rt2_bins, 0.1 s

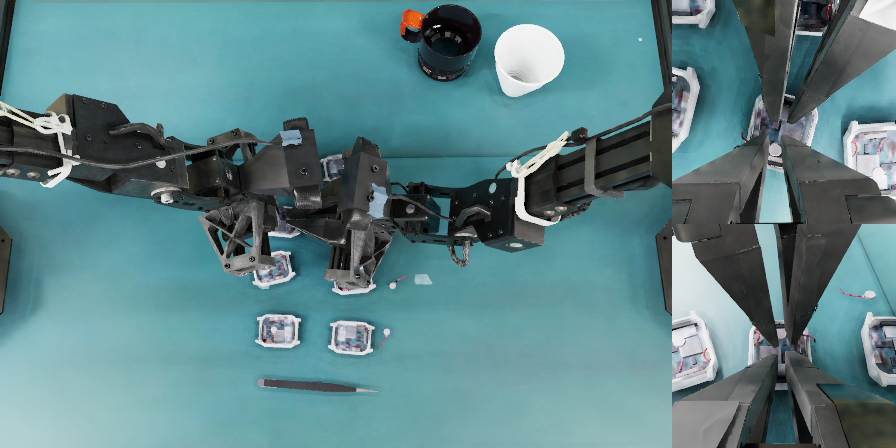R 70 43 21, 13 90 -43, 99 -14 0, 0. L 74 70 23, 7 -38 -92, -99 -17 0, 5. Camera -161 -9 783, 28 1 -96, 0 -100 -1

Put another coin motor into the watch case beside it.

0 128 128 128 128 128 128 255 129 128 127 128 128 128 255
